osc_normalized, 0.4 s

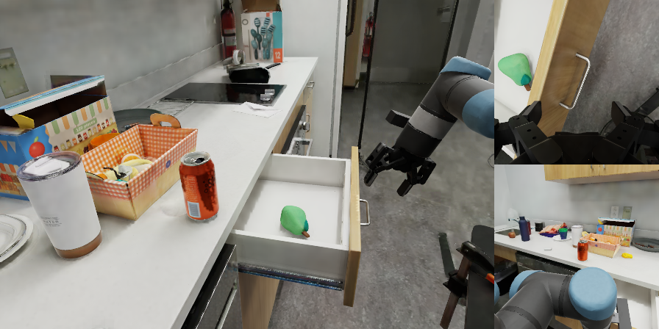R 390 -201 -33, 35 18 -92, -73 -56 -39, 85. Camera 291 492 381, 51 -72 -47, -83 -55 -5

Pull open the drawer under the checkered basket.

[0.037, 0.022, 0.114, -0.213, 0.315, 0.219, -0.99]
